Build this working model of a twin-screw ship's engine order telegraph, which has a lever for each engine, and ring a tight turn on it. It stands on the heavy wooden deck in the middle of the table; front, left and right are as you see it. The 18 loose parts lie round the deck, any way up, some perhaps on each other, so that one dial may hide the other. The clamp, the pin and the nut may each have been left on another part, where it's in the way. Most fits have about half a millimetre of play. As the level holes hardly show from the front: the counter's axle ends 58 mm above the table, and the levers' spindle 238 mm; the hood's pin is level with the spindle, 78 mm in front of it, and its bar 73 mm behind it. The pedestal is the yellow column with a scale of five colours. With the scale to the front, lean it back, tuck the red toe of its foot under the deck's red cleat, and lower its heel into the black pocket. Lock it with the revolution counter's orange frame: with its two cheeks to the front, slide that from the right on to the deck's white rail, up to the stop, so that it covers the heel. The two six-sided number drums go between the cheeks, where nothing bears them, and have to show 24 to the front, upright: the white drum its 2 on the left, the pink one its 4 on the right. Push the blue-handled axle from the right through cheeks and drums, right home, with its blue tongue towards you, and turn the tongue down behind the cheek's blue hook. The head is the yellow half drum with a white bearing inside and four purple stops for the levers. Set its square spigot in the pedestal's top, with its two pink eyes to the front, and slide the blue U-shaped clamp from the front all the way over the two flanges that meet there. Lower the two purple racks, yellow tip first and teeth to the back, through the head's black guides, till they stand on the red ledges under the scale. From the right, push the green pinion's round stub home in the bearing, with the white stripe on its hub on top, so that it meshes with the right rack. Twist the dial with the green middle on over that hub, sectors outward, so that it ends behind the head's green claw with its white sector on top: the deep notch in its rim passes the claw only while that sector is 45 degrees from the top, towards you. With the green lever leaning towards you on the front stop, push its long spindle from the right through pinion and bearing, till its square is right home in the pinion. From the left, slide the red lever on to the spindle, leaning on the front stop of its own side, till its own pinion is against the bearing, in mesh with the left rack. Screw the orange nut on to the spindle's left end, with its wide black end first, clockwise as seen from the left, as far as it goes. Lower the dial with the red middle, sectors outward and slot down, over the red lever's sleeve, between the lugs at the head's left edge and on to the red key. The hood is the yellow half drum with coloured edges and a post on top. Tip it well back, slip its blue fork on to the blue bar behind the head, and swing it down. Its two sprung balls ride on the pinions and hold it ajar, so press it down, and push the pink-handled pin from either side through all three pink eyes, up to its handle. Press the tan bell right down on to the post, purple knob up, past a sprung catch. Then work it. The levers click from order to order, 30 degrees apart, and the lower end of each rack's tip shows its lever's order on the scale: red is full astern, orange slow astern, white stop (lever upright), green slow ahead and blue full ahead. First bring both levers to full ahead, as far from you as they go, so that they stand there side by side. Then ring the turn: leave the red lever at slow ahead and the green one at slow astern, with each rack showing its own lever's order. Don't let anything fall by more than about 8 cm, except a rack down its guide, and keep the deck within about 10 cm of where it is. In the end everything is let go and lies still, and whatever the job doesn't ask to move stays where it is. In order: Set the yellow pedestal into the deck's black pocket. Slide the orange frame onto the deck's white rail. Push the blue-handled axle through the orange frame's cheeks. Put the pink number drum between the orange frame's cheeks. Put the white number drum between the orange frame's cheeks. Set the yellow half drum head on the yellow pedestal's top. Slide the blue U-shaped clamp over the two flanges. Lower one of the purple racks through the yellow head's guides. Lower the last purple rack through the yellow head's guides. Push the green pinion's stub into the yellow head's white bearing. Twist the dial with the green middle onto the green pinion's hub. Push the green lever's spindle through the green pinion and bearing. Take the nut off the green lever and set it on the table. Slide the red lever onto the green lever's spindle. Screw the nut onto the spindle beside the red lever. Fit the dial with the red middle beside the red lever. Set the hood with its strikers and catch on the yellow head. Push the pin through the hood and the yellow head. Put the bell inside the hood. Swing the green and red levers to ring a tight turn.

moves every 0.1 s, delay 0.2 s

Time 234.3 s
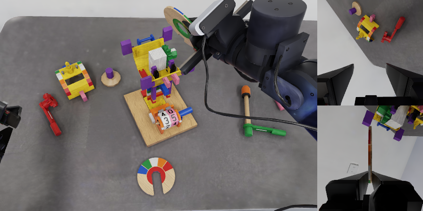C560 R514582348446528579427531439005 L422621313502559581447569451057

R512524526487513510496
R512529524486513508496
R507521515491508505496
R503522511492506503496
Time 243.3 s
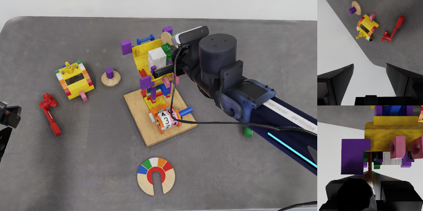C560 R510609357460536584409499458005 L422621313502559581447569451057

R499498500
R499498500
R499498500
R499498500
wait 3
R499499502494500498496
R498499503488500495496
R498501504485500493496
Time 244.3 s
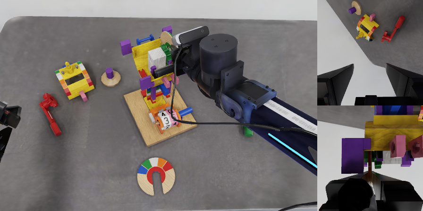C560 R510609357460536584410500457005 L422621313502559581447569451057

R499502504484501492496
R499502504484501492496
R499503503484501492496
R500503503484501493496
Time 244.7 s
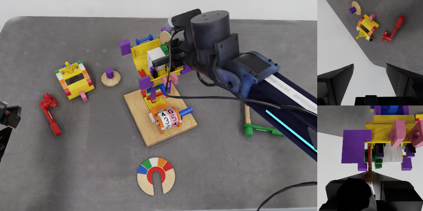C560 R509609359463554576410500457005 L422621313502559581447569451057

R500503503484501493496
R501502500495501498496
R502501496507501504496
R502500497511500506496
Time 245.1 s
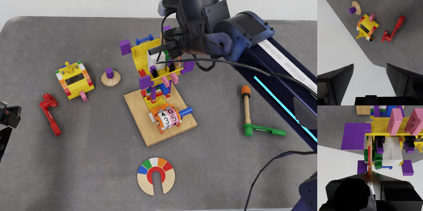C560 R508609360469569565410500457005 L422621313502559581447569451057

R500499499510500505496
R498500502499500499496
R497500504490500495496
R497502504486500492496
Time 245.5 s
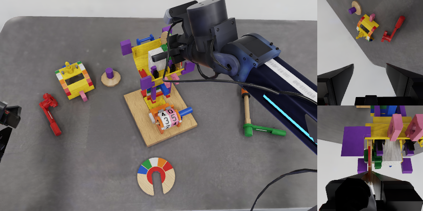C560 R509609359465561571410499457005 L422621313502559581447569451057

R499502504486501493496
R500502502491501496496
R500502500496501499496
hold
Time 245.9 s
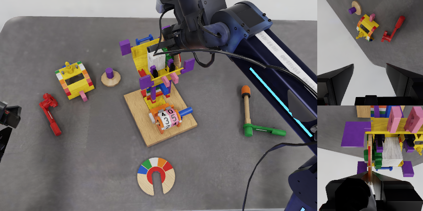C560 R508609361471574561410500456005 L422621313502559581447569451057

hold
hold
R501501501
hold
R501501501500501499517
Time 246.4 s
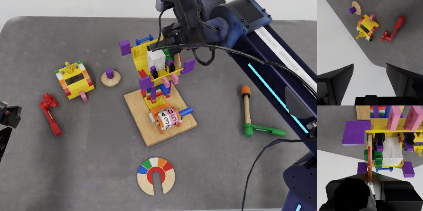C560 R508609361471575559410500457005 L422621313502559581447569451057

R501501501500500499517
R501501500500500499512
R503506498
R503506498
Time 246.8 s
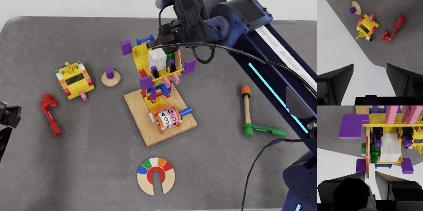C560 R507607361470574561410499457019 L422621313502559581447569451057

R503505499
R502502499
R506491491
R510481483
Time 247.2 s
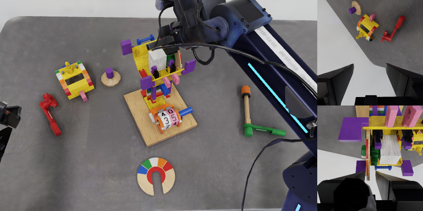C560 R508608361471575560410499457020 L422621313502559581447569451057

R508482486
R503488494
R515498494496504501500
R529499490492508503500
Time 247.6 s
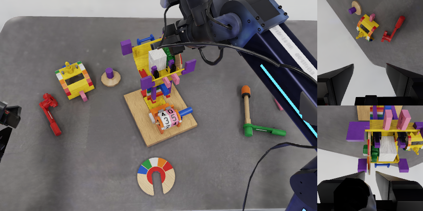C560 R510604357471575559410499457020 L422621313502559581447569451057

R528497490493508503500
R528504493491508504514
R529514494488509504514
R525515495489508503507
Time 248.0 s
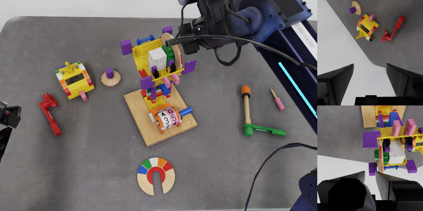C560 R519603354474579556407495465023 L422621313502559581447569451057

R526514495490510503500
R527515494489510504500
R523512495491509504500
R524513494490510504500
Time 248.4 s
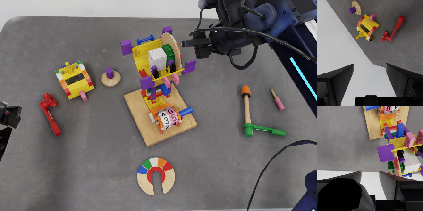C560 R529610353477585547404487477033 L422621313502559581447569451057

R526515493488511505500
R521511494491508504500
R522513494490509504500
R524516492488511505500
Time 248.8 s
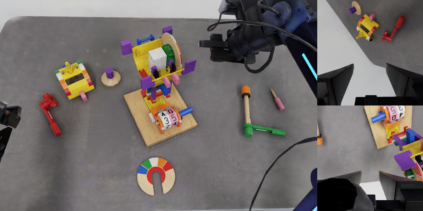C560 R540615352479590539402481492033 L422621313502559581447569451057

R519513493491509504500
R519514493490510504500
R521515492488511506500
R528518490486515507500
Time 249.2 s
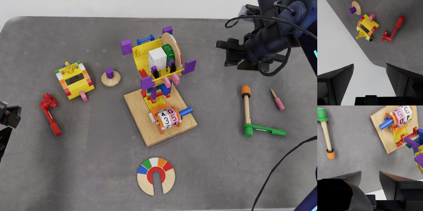C560 R548620350479593531403476507033 L422621313502559581447569451057

R529520488486516506500
R525518488486515507500
R524517488486515508500
R523517488486516508500
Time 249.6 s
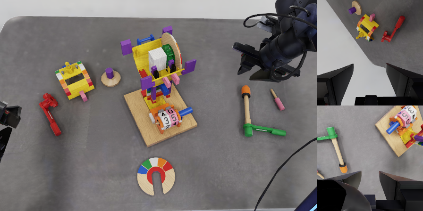C560 R559626346477595520408472528033 L422621313502559581447569451057

R522516487487516508500
R521515487487516508500
R520514487487516509500
R519514487487516509500
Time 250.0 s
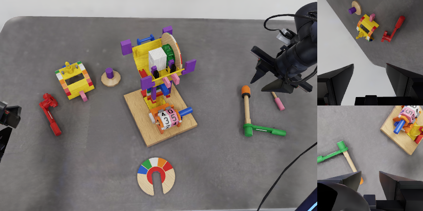C560 R568632343471595510419470551033 L422621313502559581447569451057

R518514487488516509500
R518513488488516509500
R517512488488516510500
R516512488488516510500
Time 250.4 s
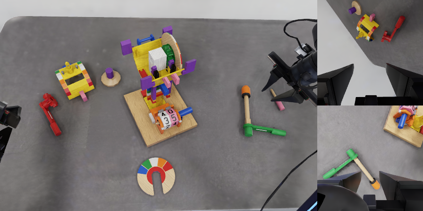C560 R576637339463593504435471570033 L422621313502559581447569451057

R516512487488516510500
R515512488488516510500
R514512489488517510500
R514512490488517511500
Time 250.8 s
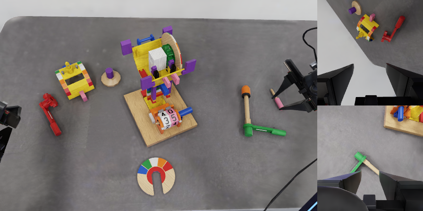C560 R583641336454589501452474583033 L422621313502559581447569451057

R514512490489517511500
R513513490489516511500
R513513491489516511500
R513515493489517512500
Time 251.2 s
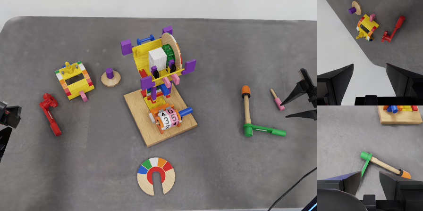C560 R590647333443582502476481595033 L422621313502559581447569451057

R513517493489517512500
R512523495489516512500
R511525497490514511500
R507519498493509508500
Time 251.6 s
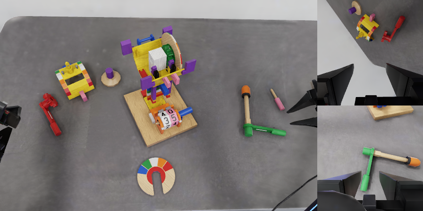C560 R596653331433574506499491600033 L422621313502559581447569451057

R503515498495506506500
R500514499496504505500
R500515498495504505500
R500512498496503504500
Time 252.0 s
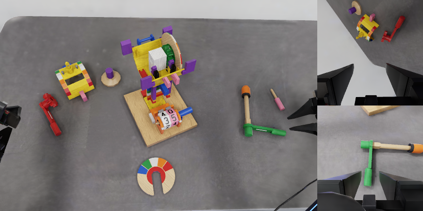C560 R600661330428569508510498600033 L422621313502559581447569451057

R499509498496503504500
R499507498497502504500
R499507497497502503500
R499506497497502503500
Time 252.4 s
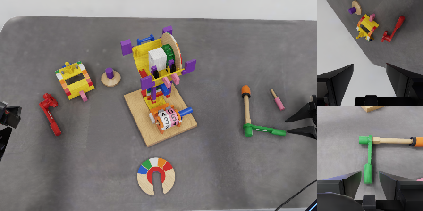C560 R600666331426567509513501599033 L422621313502559581447569451057

R498506498497502503500
R498505497497502503500
R498502497497502503500
R498500497497501503500
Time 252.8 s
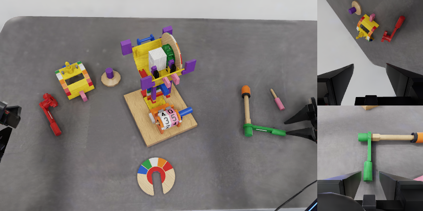C560 R601669331426566509514502599033 L422621313502559581447569451057

R497499498497501502500
R497498498498501502500
R497498498498501502500
R497498498
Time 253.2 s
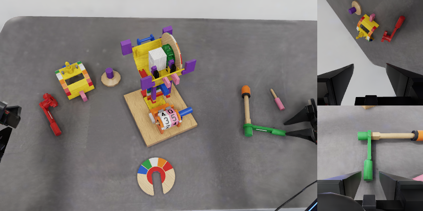C560 R601670330425566509515503599033 L422621313502559581447569451057

R497498497
R498498498
R499499499
hold
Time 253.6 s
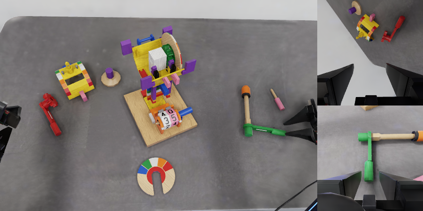C560 R601669330424565509515504599033 L422621313502559581447569451057

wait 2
R494505501
R487511501
R486513503
R488511504
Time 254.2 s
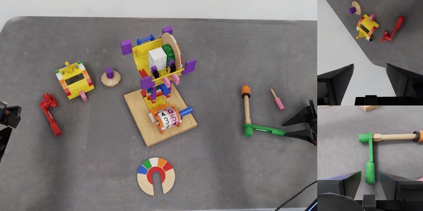C560 R599671330424564508516506599033 L422621313502559581447569451057

R492508504
R493507503
R497504503
R499501502
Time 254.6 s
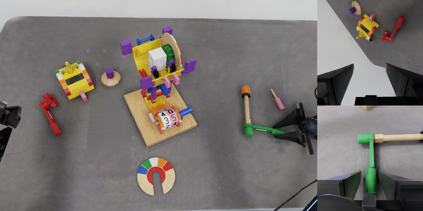C560 R594675330424564508515506599033 L422621313502559581447569451057

R501500501501499499466
R501500501501499499466
R501500501501499499481
R501500501501499499483
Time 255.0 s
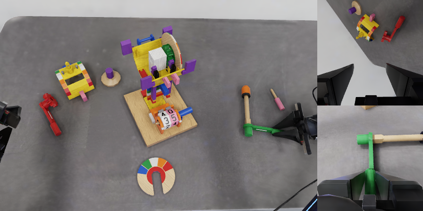C560 R593675330424564508516506599019 L422621313502559581447569451057

R501500501501499499483
R501501501500500499483
R501494500
R501486500
R500475500
R498467500
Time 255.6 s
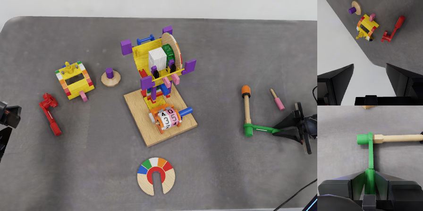C560 R594674330424565508515505599018 L422621313502559581447569451057

R498477499
R498489498
R498497499
R498498500
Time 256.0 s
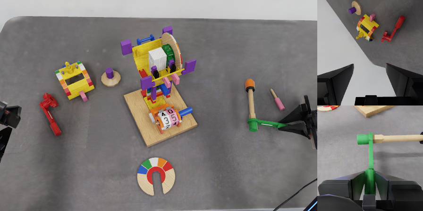C560 R594666331425566508515505599018 L422621313502559581447569451057

R498498500
R499498500
R499498500
hold
hold
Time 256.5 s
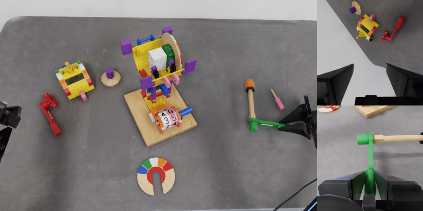C560 R594666330425565508515505599018 L422621313502559581447569451057

hold
hold
hold
hold
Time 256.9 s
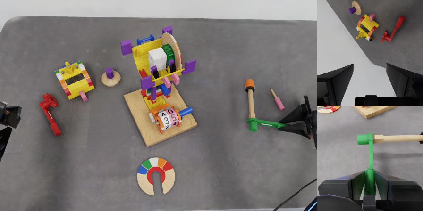C560 R594665331424565508515506599018 L422621313502559581447569451057

R485497500503494499490 L506503500498500494485
R471494500505487498490 L513507500497500487485
R470494500505487498490 L513508500496500487491
R472494496505487498490 L514508499496499486500
